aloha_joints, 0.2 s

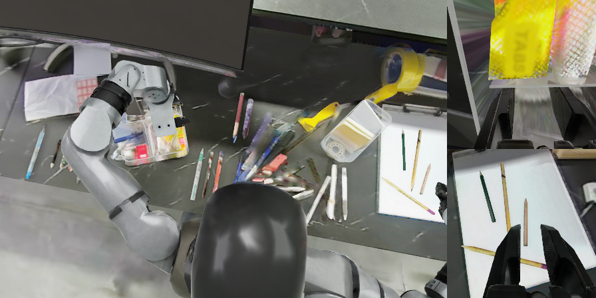R joints 21 -70 -39 14 58 47 24, 217 -456 83, 68 -18 -71, -24 -97 1, 19. L joints -103 69 -110 24 9 -53 -54, 288 225 60, 4 3 -100, -37 93 1, 34. Camera 64 39 748, 22 4 -98, 18 -98 0
[-1.790, 1.209, -1.921, 0.427, 0.162, -0.920, -0.936, 0.41, 0.366, -1.225, -0.679, 0.245, 1.009, 0.818, 0.419, 0.24]

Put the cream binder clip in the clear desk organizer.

[-1.897, 1.249, -1.931, 0.445, 0.030, -1.017, -1.086, 0.40, 0.366, -1.225, -0.679, 0.245, 1.009, 0.818, 0.419, 0.24]
